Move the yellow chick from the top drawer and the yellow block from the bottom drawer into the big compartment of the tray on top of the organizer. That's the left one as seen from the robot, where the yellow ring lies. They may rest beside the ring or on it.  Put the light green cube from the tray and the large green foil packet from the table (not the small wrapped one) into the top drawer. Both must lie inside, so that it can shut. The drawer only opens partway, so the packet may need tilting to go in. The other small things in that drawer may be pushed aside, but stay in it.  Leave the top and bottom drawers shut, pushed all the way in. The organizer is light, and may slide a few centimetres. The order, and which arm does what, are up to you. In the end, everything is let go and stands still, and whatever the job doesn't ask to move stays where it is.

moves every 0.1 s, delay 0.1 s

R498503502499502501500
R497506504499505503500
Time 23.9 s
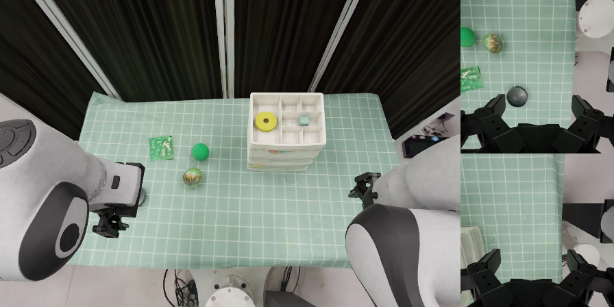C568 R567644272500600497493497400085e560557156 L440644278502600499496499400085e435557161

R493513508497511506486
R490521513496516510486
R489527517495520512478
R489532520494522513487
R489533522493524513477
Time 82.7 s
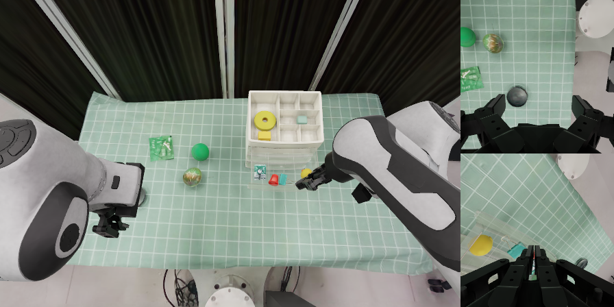C568 R545663296453588490434458437008e564550197 L440644278502600499496499400085e435557161

R514498511507474486500
R514497511508475486509
R514497512508475487508
R515496513509475487511
R516497514509475486505
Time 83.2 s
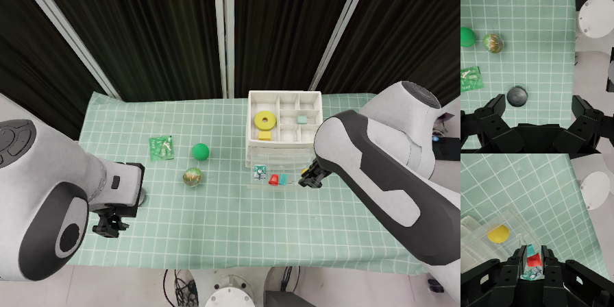C568 R548664299470594486453472416021e563551201 L440644278502600499496499400085e435557161

R516497516510475486510
R515497516510476486506
R511497513509482489500
R511496512508484490504
R511496512508485491505
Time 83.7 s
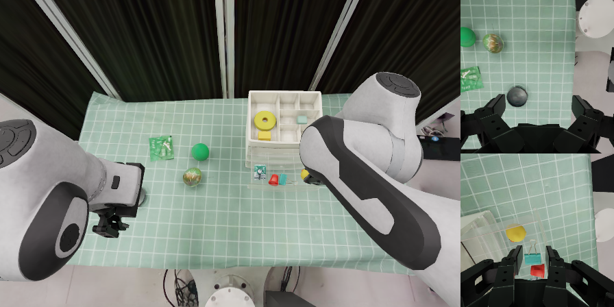C568 R551664303485598487474484405031e562551202 L440644278502600499496499400085e435557161

R511495511508486491500
R511495511508487491500
R510495511508487492500
R509495509507489493500
R508495507506491494500
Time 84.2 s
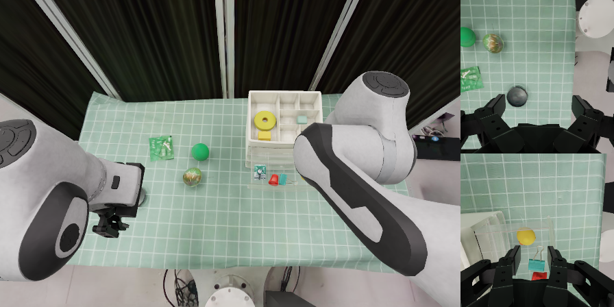C568 R554664306494599491491491401036e561551203 L440644278502600499496499400085e435557161

R507495505505494495500
R506495504505496495500
R505495504504497496500
R504495503504498496500
R504495503504498497500
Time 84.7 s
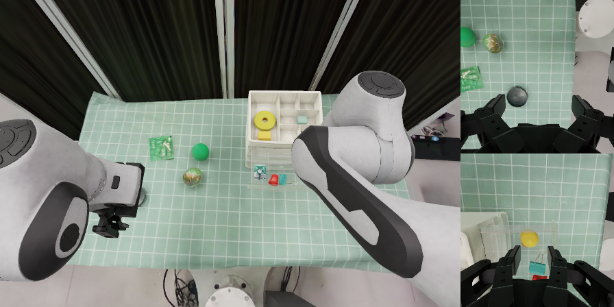C568 R554664307497600493497492400036e561551203 L440644278502600499496499400085e435557161

R505495503504499497500
R505495503504499497500
R505495503504499497500
R505495503504499497500
R505495503504499497500
R505495503504499497500
R505495503504499497500
R504495502504500497500
R503496500503501498500
R501496497
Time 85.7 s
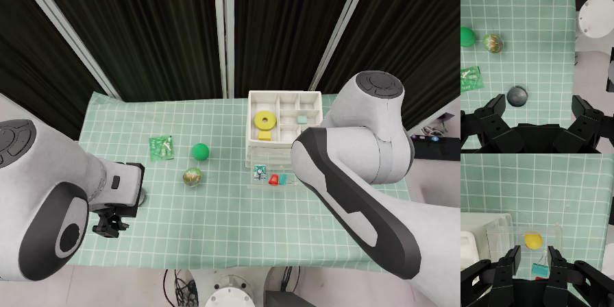C568 R555664308499600495499495400036e561551203 L440644278502600499496499400085e435557161

R500497496
R500497495
R500497495
R500497495
R500497495
R500497495
R500497496
R500497496
R500498498
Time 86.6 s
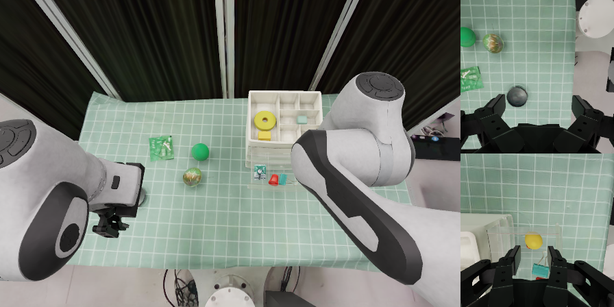C568 R555663308500600496499496400036e561551202 L440644278502600499496499400085e435557161

hold
hold
hold
hold
R500506501
R499512502
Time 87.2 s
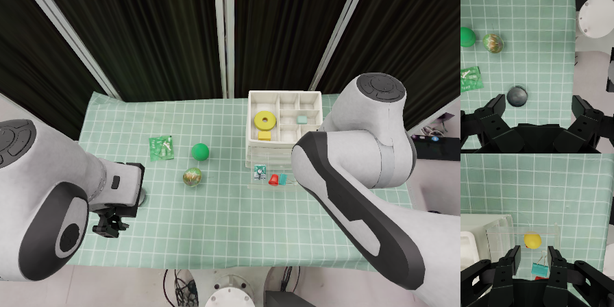C568 R555663308500600497498497400036e561551201 L440644278502600499496499400085e435557161

R499519503
R499525503
R499527504
R499527504
R500523504
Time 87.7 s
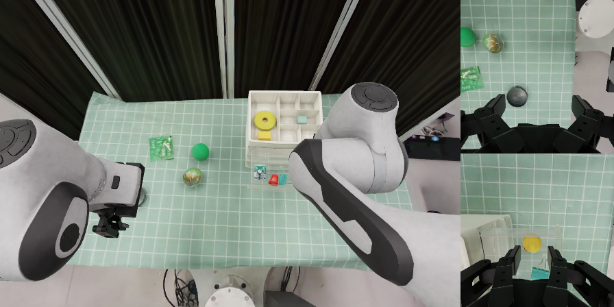C568 R555668307500600497498497400036e561551202 L440644278502600499496499400085e435557161

R500517504
R500514505
R500513505
R500513504
R500514504
